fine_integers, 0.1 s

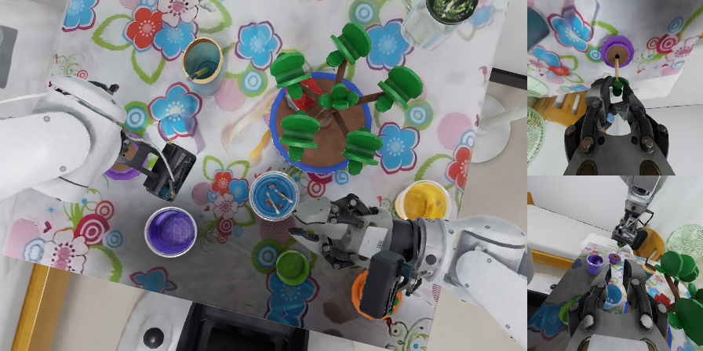R 274 9 214, -5 100 4, 94 4 33, 20. L 311 292 142, 5 17 -98, -97 24 -1, 16. Camera 281 65 849, 6 0 -100, 24 -97 2
27405,915,21423,-9669,-14341,-14318,2044,31115,29238,14246,-18379,23587,1621,1625

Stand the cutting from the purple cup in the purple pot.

27409,912,21424,-9681,-14327,-14339,2108,31012,29137,13787,-18481,23716,1583,1134
